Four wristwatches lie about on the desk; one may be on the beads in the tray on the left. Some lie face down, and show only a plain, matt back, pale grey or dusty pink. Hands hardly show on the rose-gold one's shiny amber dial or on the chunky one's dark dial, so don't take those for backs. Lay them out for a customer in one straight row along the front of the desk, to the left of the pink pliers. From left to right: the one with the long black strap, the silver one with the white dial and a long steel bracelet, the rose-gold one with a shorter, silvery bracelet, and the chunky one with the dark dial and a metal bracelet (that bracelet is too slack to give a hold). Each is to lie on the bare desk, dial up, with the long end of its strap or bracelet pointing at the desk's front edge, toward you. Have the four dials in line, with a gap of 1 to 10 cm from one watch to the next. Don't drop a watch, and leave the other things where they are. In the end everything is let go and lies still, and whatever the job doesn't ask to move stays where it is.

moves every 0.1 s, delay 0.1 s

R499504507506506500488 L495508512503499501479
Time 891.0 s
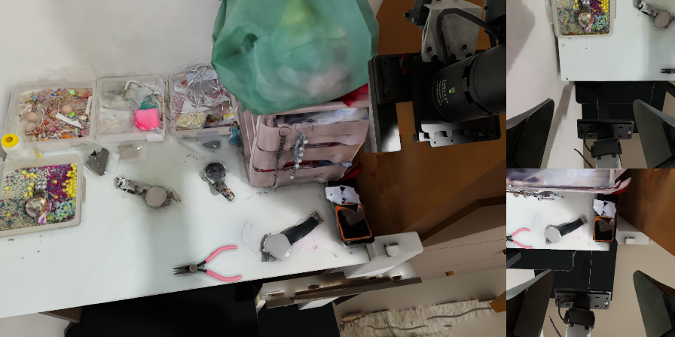C561 R559590311489589545598503518087 L425587287492587548599500515087

R497508514512512500488 L490515524505498502479
R498506513512512500492 L490514522505498502487
R494504510515514499500 L491518523505497502500
R492507508517516499500 L491525523503497502500
R490514503516517500500 L492532522501497501500
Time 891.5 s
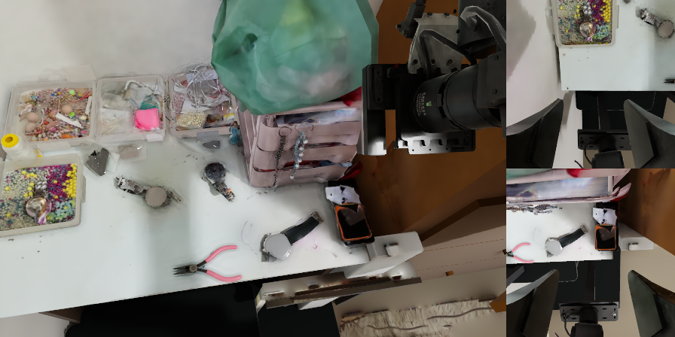C561 R556598312495585552600502508076 L422596294492587549599500516066

R491515503516518500500 L491534522501497501500
R492514506517518501500 L490535524501497502500
R490517505517518501500 L490540525500496501500
R494509506515516501500 L491531521500497501500
R492510505515516501500 L491531521500497501500
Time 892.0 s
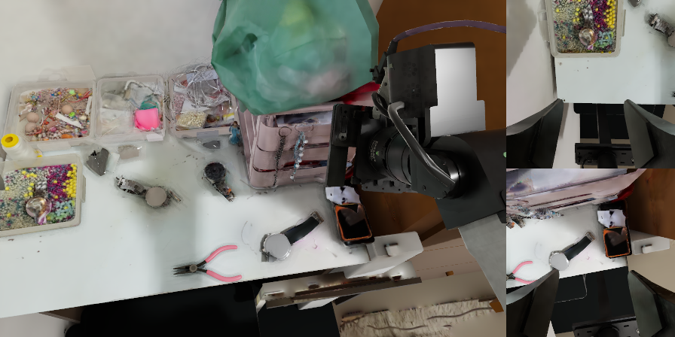C561 R550610308503580560600500494076 L420611300492589546598499518066

R491513504516517502500 L491532521500497501500
R487522499515517502500 L491540520498496501500
R492513501514515502500 L493534516498497501500
R492512503515516502500 L494533515497497501500
R490515503516516503500 L494533515498497501500
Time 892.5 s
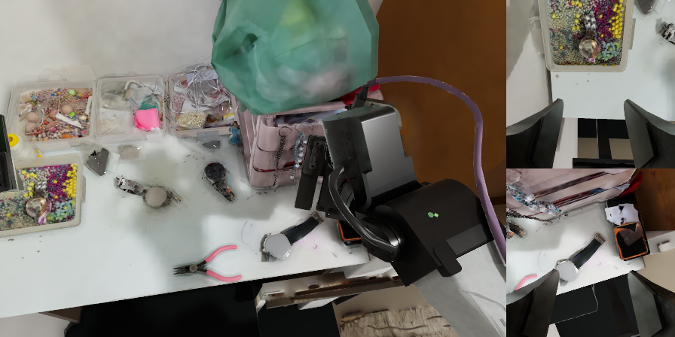C561 R545620306511574566598501482076 L418623305492590543598499520066

R486523498515516503500 L494539515496497500500
R491515500513514503500 L495535511496497500500
R492513501513514502500 L495532510496498500500
R490516500512513502500 L496530510497498501500
R486527495510511500500 L496534510496498500500
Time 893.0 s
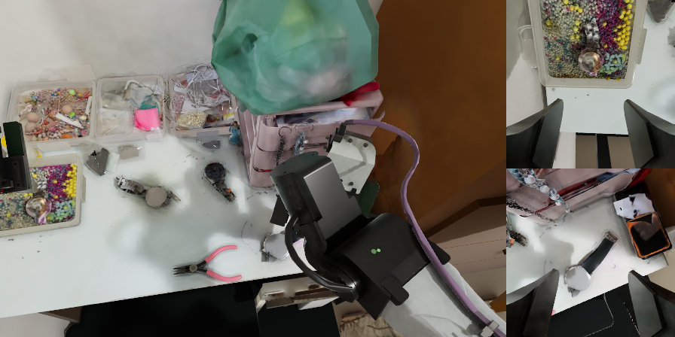C561 R538631303517568571596504473076 L417635310492592539598499521066

R492522497508510500500 L497530506496498500500
R494520498508510499500 L497528505496498500500
R494516499509510499500 L497524505496497501500
R493518497508508497500 L497524506496497501500
R496517497507507497500 L497524504496498500500
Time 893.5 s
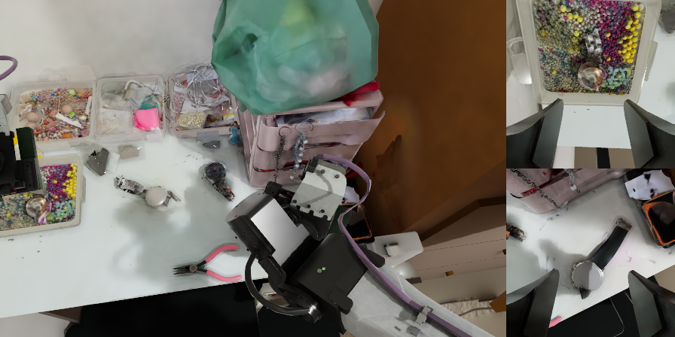C561 R532643299522566572595502468076 L416645312493593535597499523066

R499512499507507498500 L498516503497498501500
R500508500507507498500 L499509501
R501507500506506498500 L499506500
R502506500506505497500 L500505499
R503505500505504497500 L500506498
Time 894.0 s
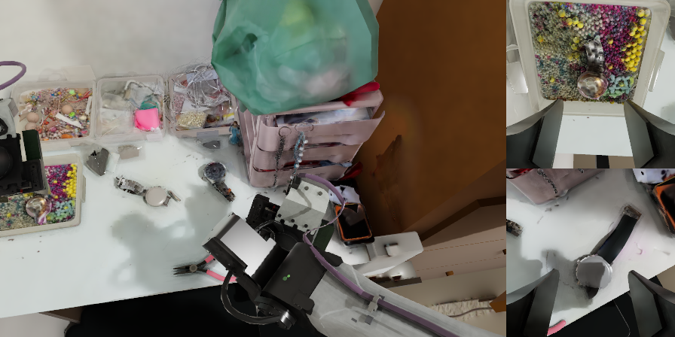C561 R529648298526563573593503464076 L415647313493594534597499523066

R503505500505504496500 L500506498
R503505499505504496500 L500506498
R504504499505504496500 L500505498
R505501500504503496500 L500503498
R507499501504503496500 L500502498
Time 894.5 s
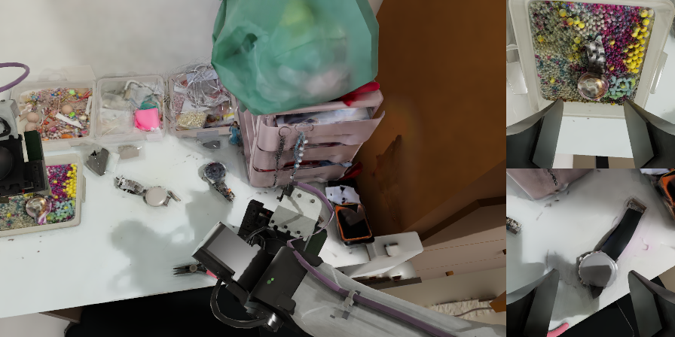C561 R528651297528562573593503463076 L415648313491594533597500524066

R507498501504502496500
R507497501504502496500
R507497501503502496500
R507498501503502496500
R507498500502501496500
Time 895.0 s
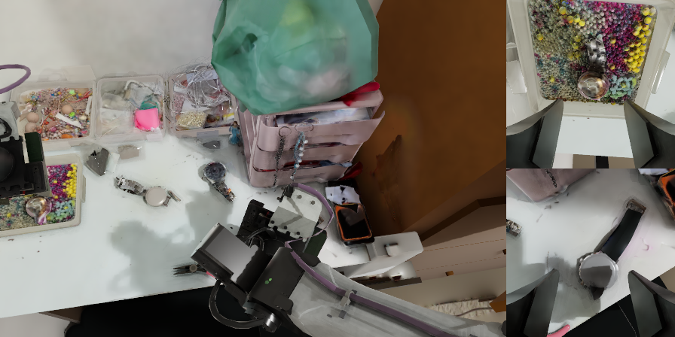C561 R528651297529561574592503462076 L415649313491594532597501524066

R506499499502501497500
R504500499
R503500499
R502500499
R502501499
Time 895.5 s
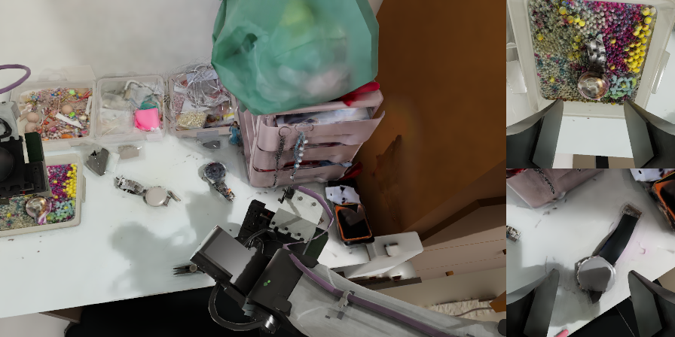C561 R529650298531558575592503461076 L415649313491594532597501524066

R502501498
R502501498
R502501499
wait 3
R498509500500499501500 L499508502
R496516501 L499515503501501500500
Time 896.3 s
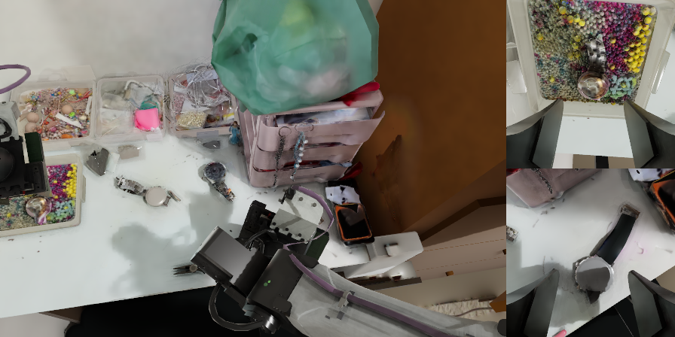C561 R530651297531558575592501461076 L415649313491594532597501524066

R494517502 L498517504
R491515504501498503500 L499517503
R490512505502498504500 L498513504
R491511504502498504500 L499511503
R491510504501498503500 L499510503
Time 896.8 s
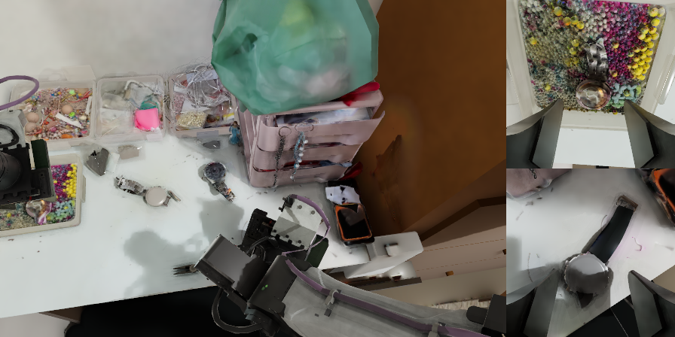C561 R531657296533559574592499461076 L415655313491594532597501524066

R491506504501498503500 L499508502
R491506504501499503500 L499508502
R492507503501499503500 L500508501
R493510502 L500510501499500500500
R494508502 L500509500
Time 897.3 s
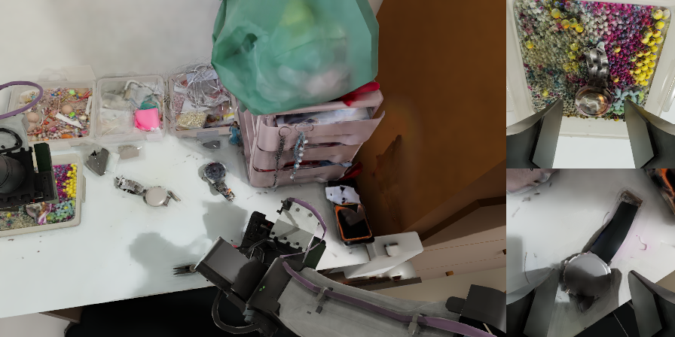C561 R531660296533559574592498461076 L415658313491594533597501524066

R492504503501499503500 L500506501
R491501504501499503500 L499503501
R491501504501499503500
R491500504501498503500
R491500504501499503500
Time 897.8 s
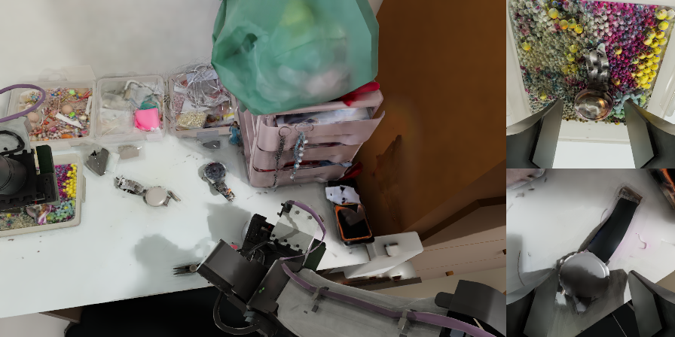C561 R531661296533559574592498461076 L415659313491594532597501524066

R493500503
R495500502
R495499501
R496499501
R497499500
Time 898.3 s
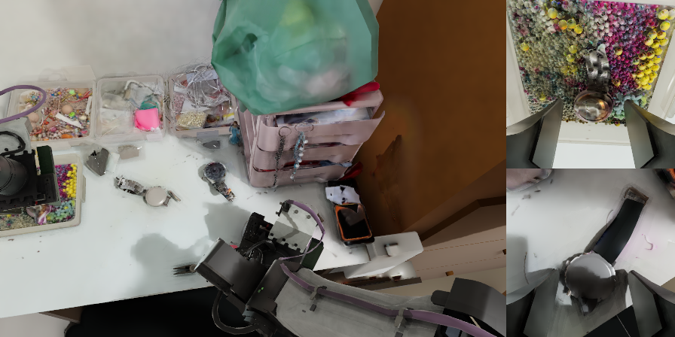C561 R530662297531558575592500461076 L415660313492594532597500524066

R497499501
R497499501
R497499501
R498499501
hold
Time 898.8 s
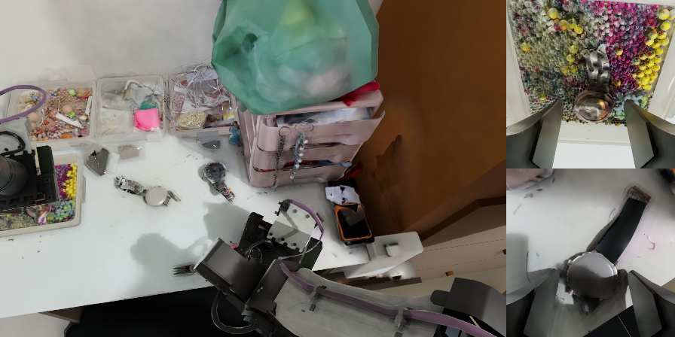C561 R529662297531559575592501461076 L415660313491594532597501525066

hold
hold
R500500500500500500460 L500499501501500500460
R500500500500500500460 L500499501501500500460
R500500500500500500460 L500499500500500500460
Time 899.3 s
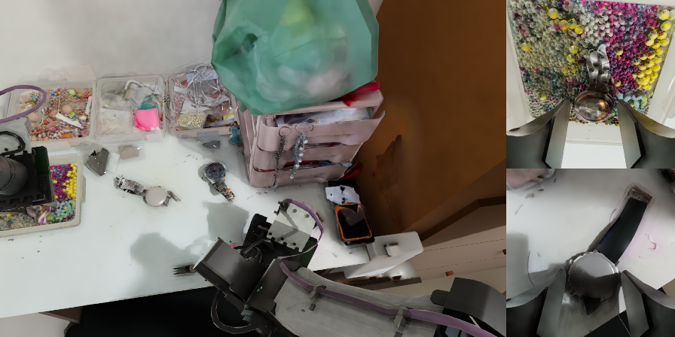C561 R529662297531559575592501462049 L415660313491594532597501525040

R500499500500500500460 L500499500500500500461
R500499500501500500460 L500499500500500500461
R500500500501500500460 L500499500500500500461
R500484494495498500490 L502480500499506500490
R501468488490497501490 L505461500498511499490
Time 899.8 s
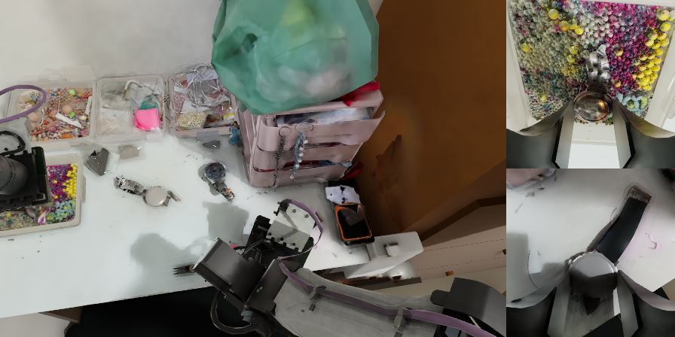C561 R529662297530560574593500462049 L415660313491594532597501524040

R497461489487498509490 L509456499499518499490
R498462490486500515490 L514458497501524499490
R503476488483501517490 L520468488500528499490
R504485487481501518490 L523471486500530498490
R500486486481500520490 L523474487501531498490
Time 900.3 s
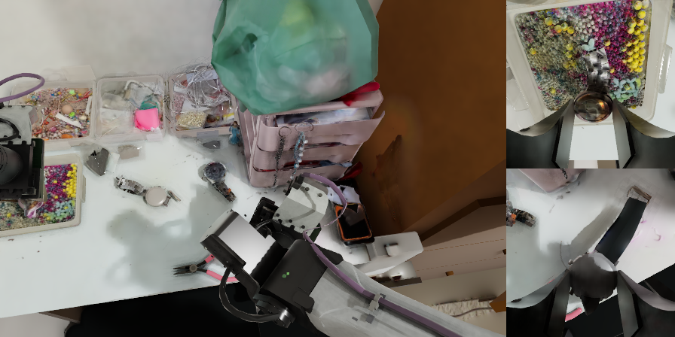C561 R526648295516574566591515461049 L417651313496595531600504501040

R494483488482500523490 L523477486501531497490
R489482489483500525490 L524482484501531497490
R487482489483500526490 L525486482500531497490
R486483489483499527490 L526490480500531497490
R485482489484499527490 L526492480500531496490
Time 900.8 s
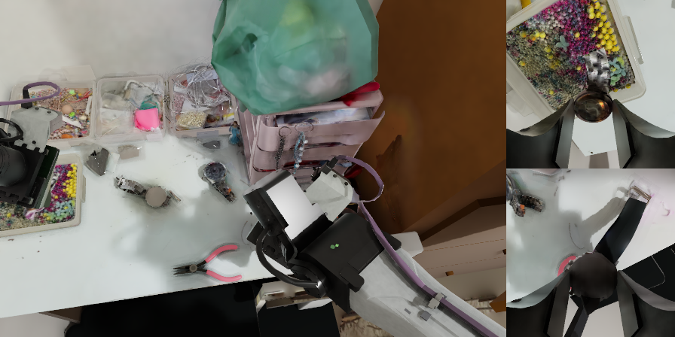C561 R524643294497587549583530452049 L422648311506595531594505467040

R483481490485499528490 L525493480500531496490
R480479490485499529490 L525493481500532496490
R479477492486500530490 L525493481500532496490
R479477492486500530490 L526493480500532496490
R478478492486500530490 L526494479500531496490
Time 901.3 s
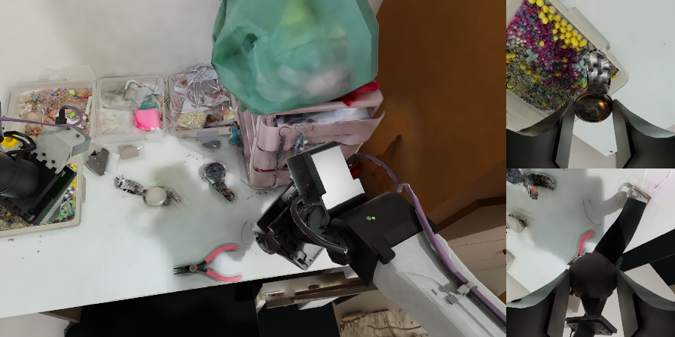C561 R521638293472590534569543442049 L427650307516595526577505437040

R478479493485500530490 L526494479500531496490
R477478494485501531490 L525493479500531496490
R476475495484502531490 L525492479500531496490
R475473495485502532490 L525492478500531495490
R474472496485502532490 L525492477499530495490
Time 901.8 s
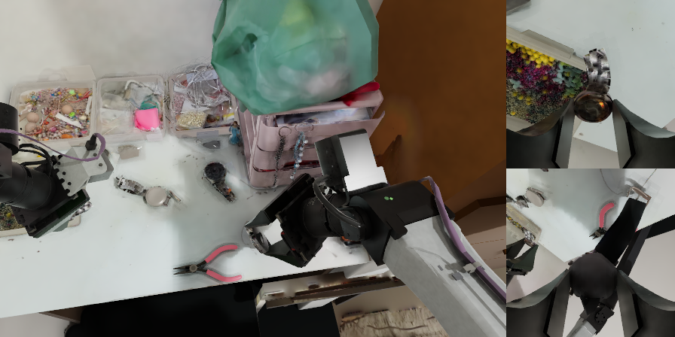C561 R516635291448583520553550432049 L432651303522596519551505414040

R474472498486502533490 L525493476499530495490
R475473499486502533490 L525493476498530495490
R476476498486503532490 L525494475498531495490
R479480495485503532490 L525495476498530495490
R481484492483502530490 L524496476499530495490
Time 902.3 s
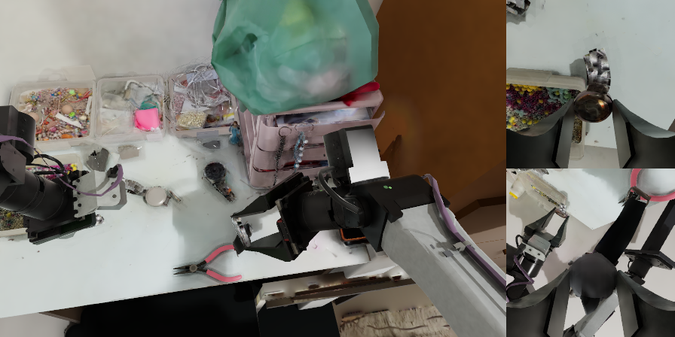C561 R508629291426566511534552422049 L437653300526596510518505402040

R483484492483502529490 L523497477499530496490
R485483492483501528490 L523500479499527496490
R486482490484501528490 L524504479498524495490
R490483492488500523490 L519502480498516495490
R494484494492499517490 L514503482497510495490
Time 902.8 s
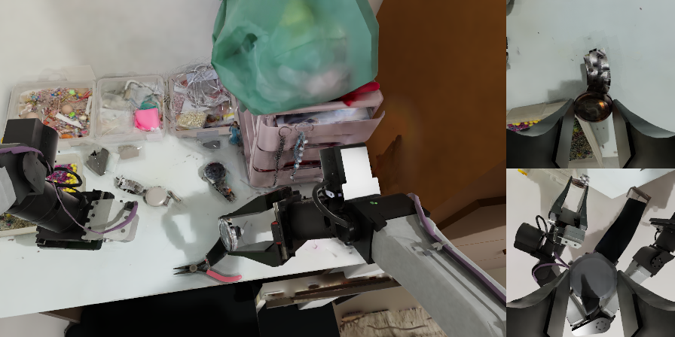C561 R503629289413548505519543412049 L442656296528596502488506401040

R497484496495498513490 L511504484497506495490
R498487495496498510490 L511505486497505495490
R498490494497498509490 L511506487497504496490
R499491494497498508490 L510505489497503496490
R499493494497498507490 L510506489497502496490
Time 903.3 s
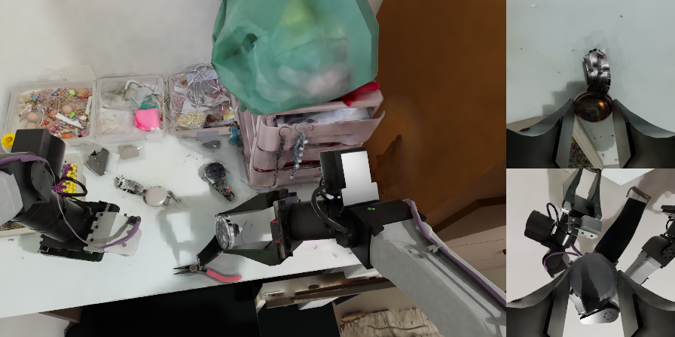C561 R502626289410542504516543411049 L443659294528596499483504402040

R500493495498498505490 L508508489497502496490
R500495497499498504490 L508510488496501496490
R501497498 L508508489496501495490
L508505490497501496490
L508502490497501496490
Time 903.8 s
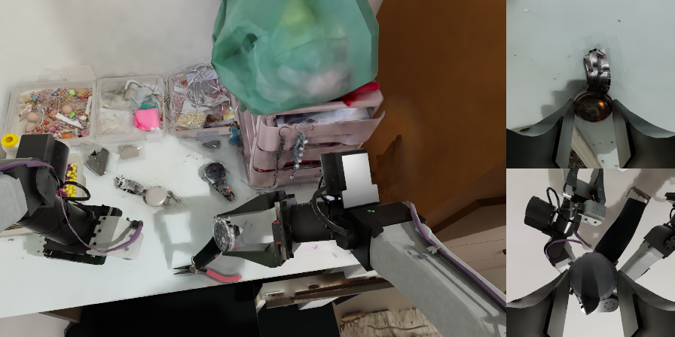C561 R502624288407537502515542410049 L443661294528596499483504402040

R500502500 L508501490497501496490
R500502500 L508501490497501496490
R500502500 L508501490496501496490
R500502500 L508500491497501496490
R500502500 L507499492497501496490
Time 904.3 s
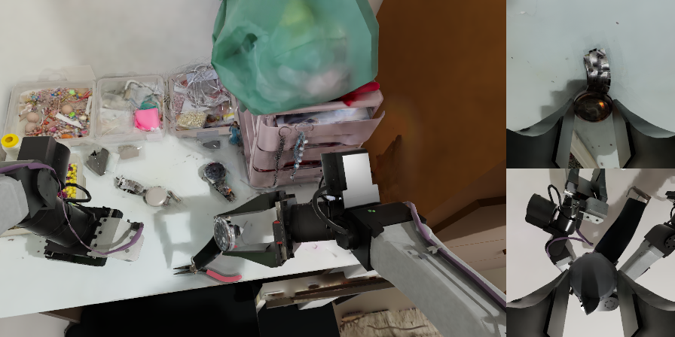C561 R502624288407537502515542410049 L444662293529596499482504402040

R500502500 L506499492497501497490
R500502500 L503499493497500498490
L502499493
L500499495
L499499496
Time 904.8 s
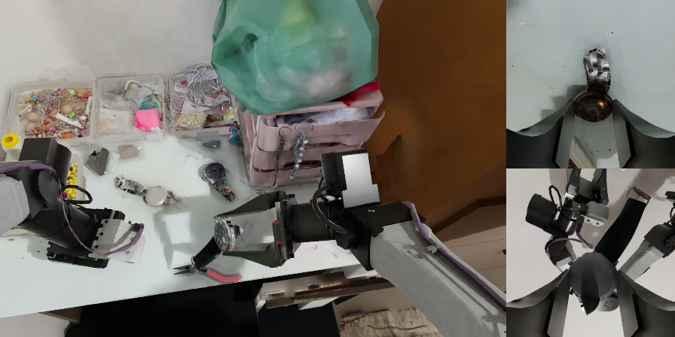C561 R502624288407537502515542410049 L446662292532595497482503402040

L499499499
hold
hold
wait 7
L499499501501500500525
L499500501501500500525
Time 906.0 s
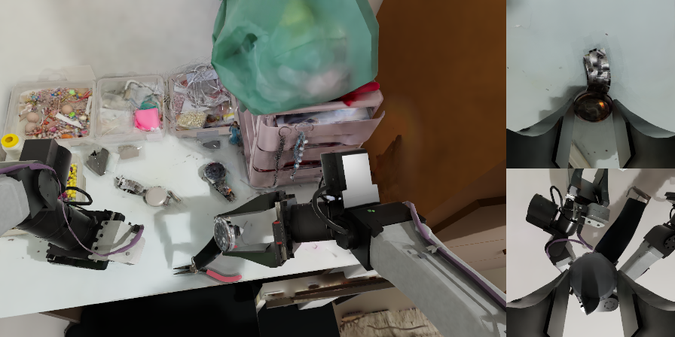C561 R502624288407538502515542410049 L446661291532595496482502402041

L500500501501500500523
hold
hold
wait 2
L506478498499498496500
L513457495498495493500
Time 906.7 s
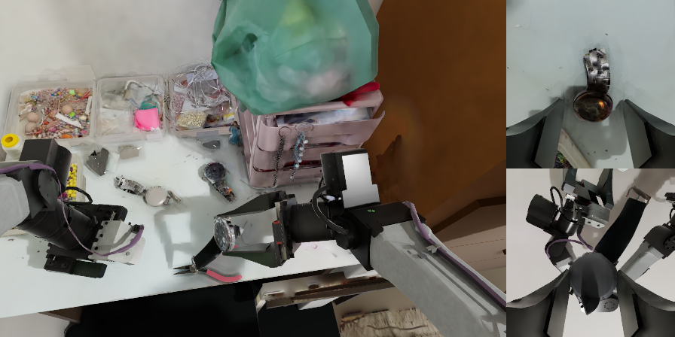C561 R502624288407538502515542410049 L446661291532595495482501402064

L522447497500491487488
L530445500503488482488
L535457496502485478492
L537466495500484476500
L538470496500483474500
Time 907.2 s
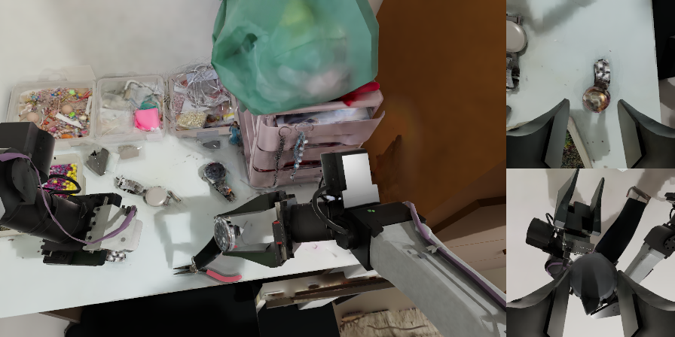C561 R502624288407538502515542410049 L454645291548587505494509401052

L540473496500482474500
L540477496501482473500
L540478502503482473500
L541478507505482473500
L540476511507482473500
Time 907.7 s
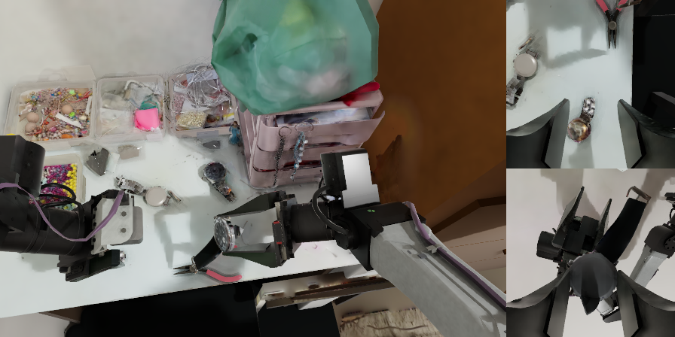C561 R502624288407538502515542410049 L467638286569571517518506402052

L539475511508483474500
L538473512508483474500
L536473511508485475500
L534473510508486477500
L531475509509488479500
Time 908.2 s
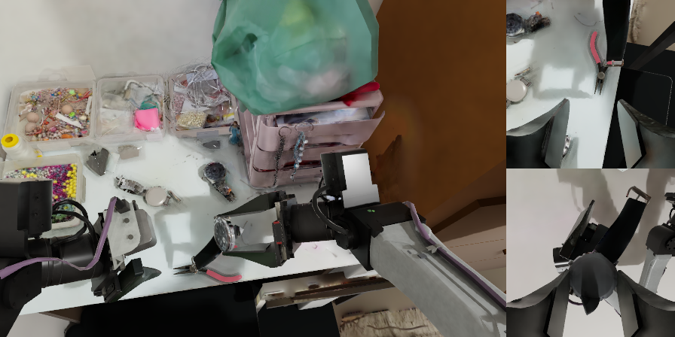C561 R502624288407538502515542410049 L479635282579551534539500408052

L527476508509490481500
L521477510509492484500
L517477512508493487500
L514478512509493489500
L511480511509494491500
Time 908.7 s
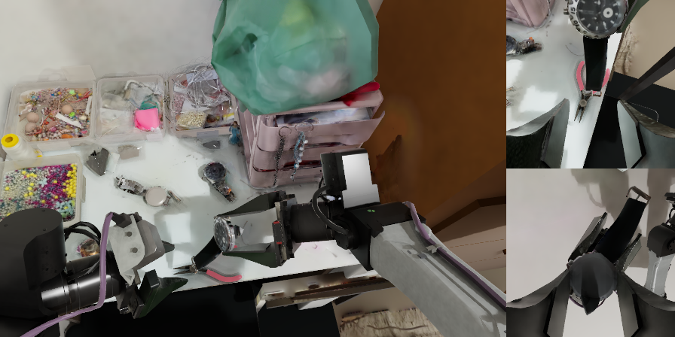C561 R502624288407538502515542410049 L488632279584536540545493411052

L509482511508494493500
L508481512508494494500
L509482511509494494500
L508483509509494494500
L505484510509495495500
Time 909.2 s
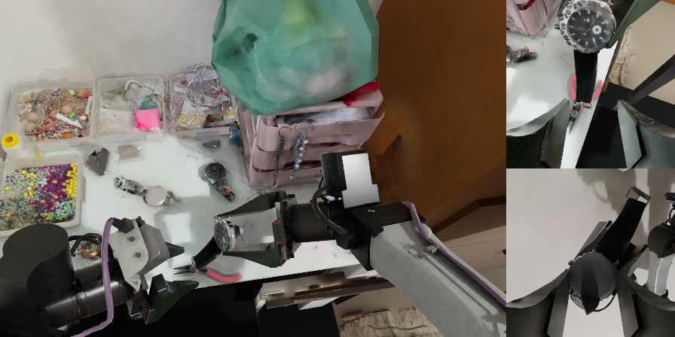C561 R502624288407538502515542410049 L491631278585531542547490412052

L502483513509495496500
L501484514509496497500
L501486513508497498500
L501487512508497498500
L501487512508497498500
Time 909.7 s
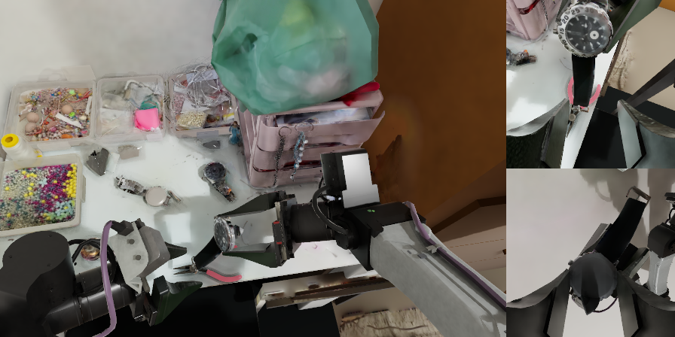C561 R502624288407538502515542410049 L492630278585529544549490413052

L501488510508498498500
L501490508506498499500
L500493506505499499500
L500495504503499499500
L500497502
